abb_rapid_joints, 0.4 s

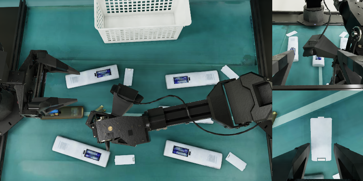R joints 11 47 -38 -8 86 125, -76 61 48, 15 -8 -99, -40 -92 2, 27. L joints -1 -46 67 1 -16 -3, -7 155 266, -2 -99 -10, -100 2 3, 56. Camera -164 3 809, 26 0 -96, 1 -100 0
T_ROB_R: MoveAbsJ [11.4,47.5,-37.8,-7.6,86.3,125.2], vmax, fine, tool0;
T_ROB_R: g_MoveTo 26.9;
T_ROB_L: MoveAbsJ [-0.7,-45.8,67.3,0.6,-15.7,-2.5], vmax, fine, tool0;
T_ROB_L: g_MoveTo 56.4;

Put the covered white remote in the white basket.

T_ROB_R: MoveAbsJ [11.0,35.0,-20.0,-7.3,76.5,106.3], vmax, fine, tool0;
T_ROB_R: g_MoveTo 20.5;
T_ROB_L: MoveAbsJ [-0.9,-37.5,63.8,1.0,-16.6,-2.9], vmax, fine, tool0;
